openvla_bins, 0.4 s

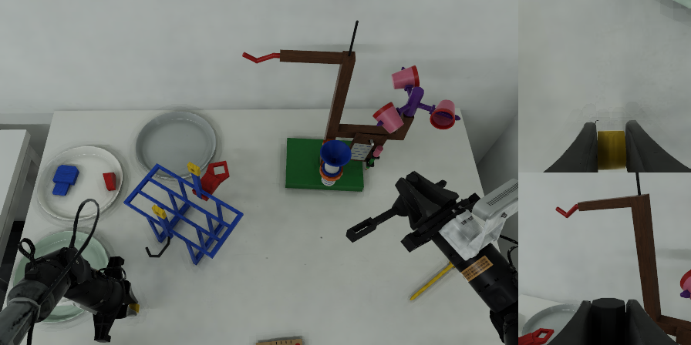R 221 20 677, -53 -74 41, 83 -37 42, 16. L -243 251 862, 25 49 84, 3 -87 50, 14. Camera 912, 0 -50 -87

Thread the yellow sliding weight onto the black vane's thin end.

128 128 128 128 128 128 2 127 132 135 128 128 129 0
